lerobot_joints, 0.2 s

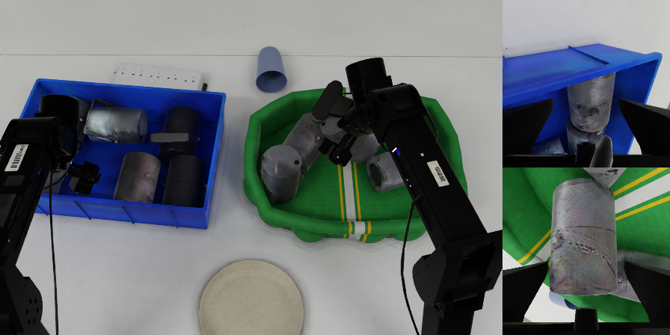R joints 13 122 120 -60 2 -44, 502 -181 102, 47 10 -88, -76 55 -34, 88. L joints 5 107 92 -60 -27 16, 399 401 87, 22 47 -85, 10 86 50, 87. Camera -33 -5 862, 50 1 -86, 1 -100 -1
{"right_j1.pos": 12.7, "right_j2.pos": 121.9, "right_j3.pos": 120.3, "right_j4.pos": -60.5, "right_j5.pos": 2.0, "right_j6.pos": -44.1, "right_grip.pos": 100, "left_j1.pos": 4.6, "left_j2.pos": 106.8, "left_j3.pos": 92.3, "left_j4.pos": -60.2, "left_j5.pos": -27.4, "left_j6.pos": 16.0, "left_grip.pos": 99}

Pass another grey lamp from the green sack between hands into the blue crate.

{"right_j1.pos": 12.5, "right_j2.pos": 123.2, "right_j3.pos": 119.3, "right_j4.pos": -57.4, "right_j5.pos": 2.0, "right_j6.pos": -44.1, "right_grip.pos": 100, "left_j1.pos": 4.7, "left_j2.pos": 105.0, "left_j3.pos": 96.6, "left_j4.pos": -66.3, "left_j5.pos": -21.2, "left_j6.pos": 11.2, "left_grip.pos": 100}
